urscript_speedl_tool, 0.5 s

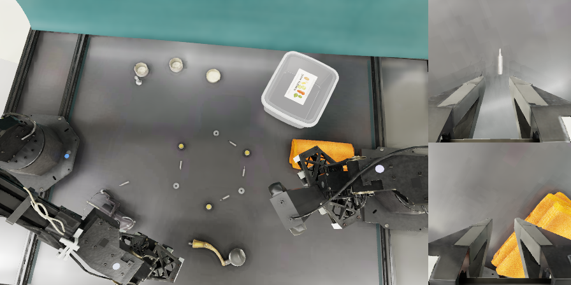R 207 603 59, 0 100 0, -44 0 90, 19. L -148 686 -74, -1 100 0, -91 -1 41, 20. Camera 722, -1 96 26, 100 1 0

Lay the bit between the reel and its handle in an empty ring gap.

speedl(in_tool([0.000, 0.000, 0.000, 0.00, 0.00, 0.00]), a=5) # right
rq_move(170) # right
speedl(in_tool([0.000, 0.017, 0.041, -0.02, -0.01, -0.02]), a=5) # left
rq_move(170) # left
